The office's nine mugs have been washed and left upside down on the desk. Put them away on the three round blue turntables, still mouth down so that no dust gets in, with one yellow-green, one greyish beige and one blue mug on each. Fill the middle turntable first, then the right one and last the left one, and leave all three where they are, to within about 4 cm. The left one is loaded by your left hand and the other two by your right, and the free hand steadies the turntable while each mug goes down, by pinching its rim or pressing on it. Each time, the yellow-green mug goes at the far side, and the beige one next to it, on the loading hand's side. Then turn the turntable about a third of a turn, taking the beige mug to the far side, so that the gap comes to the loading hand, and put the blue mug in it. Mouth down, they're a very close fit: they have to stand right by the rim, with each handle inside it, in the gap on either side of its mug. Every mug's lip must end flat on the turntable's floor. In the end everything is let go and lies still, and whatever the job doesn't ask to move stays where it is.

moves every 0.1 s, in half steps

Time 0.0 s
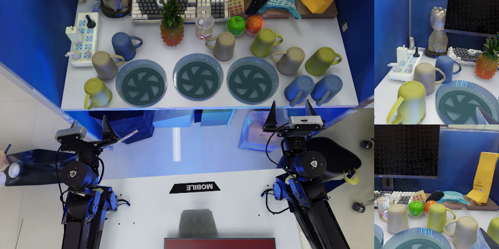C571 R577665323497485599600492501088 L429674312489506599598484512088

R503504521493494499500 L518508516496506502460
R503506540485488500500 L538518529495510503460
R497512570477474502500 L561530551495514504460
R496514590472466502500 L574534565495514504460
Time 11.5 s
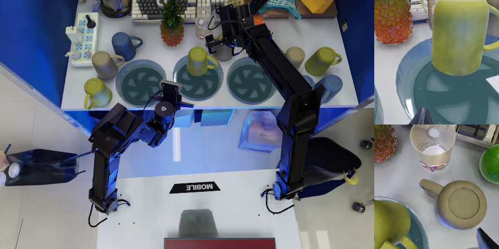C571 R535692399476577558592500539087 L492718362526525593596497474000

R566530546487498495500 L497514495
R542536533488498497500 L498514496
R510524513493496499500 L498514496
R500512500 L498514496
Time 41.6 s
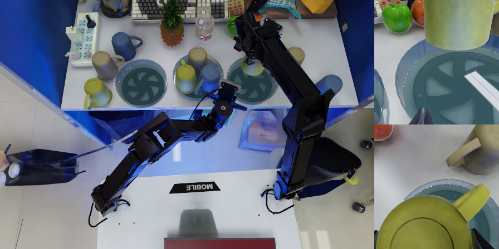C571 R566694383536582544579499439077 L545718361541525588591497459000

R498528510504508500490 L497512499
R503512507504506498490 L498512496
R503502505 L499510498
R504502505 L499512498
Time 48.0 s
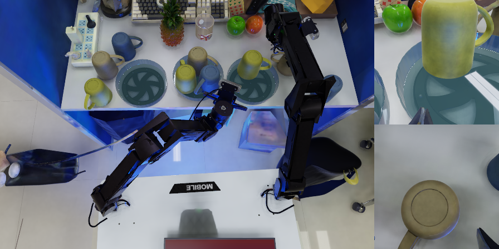C571 R602699389563575522534500406087 L545718361540525588591497459000

R521540508 L498510496
R527542510 L498512496
R527544510 L498512496
R526544512 L498512496
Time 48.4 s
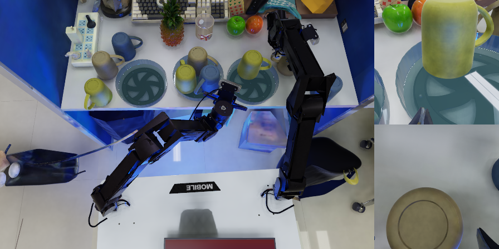C571 R607707390564574521532500405087 L545718361540525588591497459000

R517534512 L498510496
R511524508 L498510496
R503512505 L498512496
R499506503 L498512496
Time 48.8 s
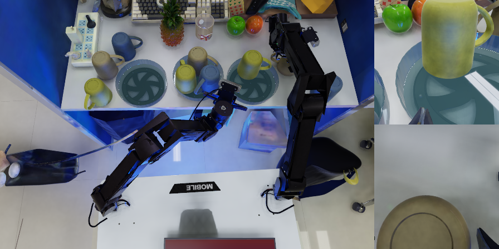C571 R609711391564574522532500405087 L545718361540525588591497459000

R496502502500498500478 L498512496
R496498500498498501478 L498512496
R496498502498498501488 L498510496
R498500501500498500489 L498512496
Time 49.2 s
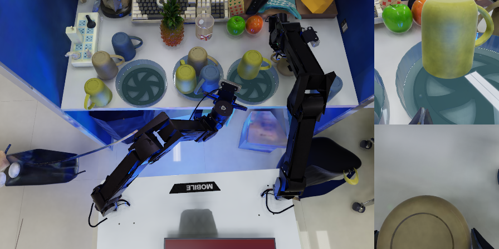C571 R609711391564574521532499405077 L545718361540525588591497459000

R498500501501498502489 L498512496
R498500501501498502489 L498512496
R496500500 L498512496
R496500500 L498510496
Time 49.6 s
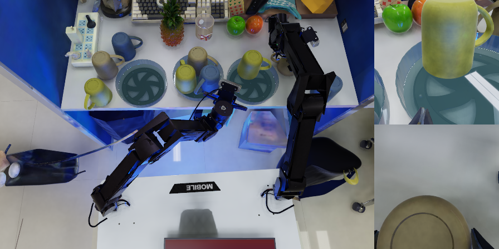C571 R609711391564573522533500406077 L545718361540525588591497459000

R496500502 L498510496
L498512496
L498512496
L498512496
